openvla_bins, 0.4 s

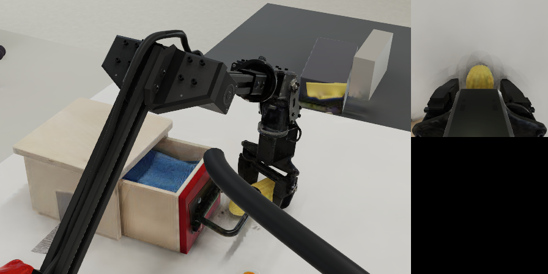R 81 73 823, -7 87 48, 65 41 -64, 56. Camera 525, 0 -84 -54

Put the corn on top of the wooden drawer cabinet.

128 129 128 127 128 128 0
